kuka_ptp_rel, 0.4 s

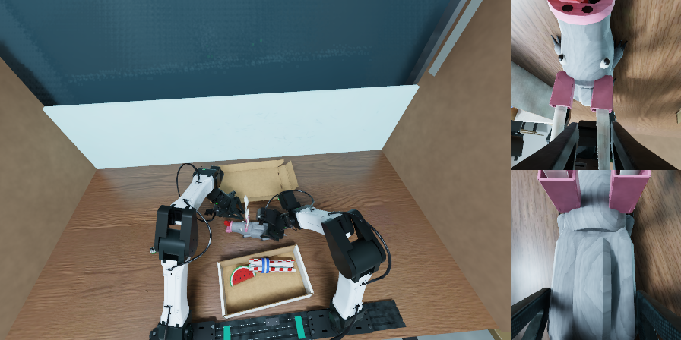R joints 19 108 55 -14 -34 -49, 336 -42 34, 15 64 -75, 97 -26 -3, 62. L joints -13 131 107 -75 43 -88, 377 48 99, -24 -63 -74, 96 -24 -11, 26. Camera -45 9 872, 65 -4 -76, -8 -100 -2

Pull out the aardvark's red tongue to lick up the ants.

R: GRIP(20.6)
L: PTP_REL {A1 1.64, A2 -1.89, A3 0.91, A4 -2.80, A5 -7.22, A6 1.71}
L: GRIP(37.7)
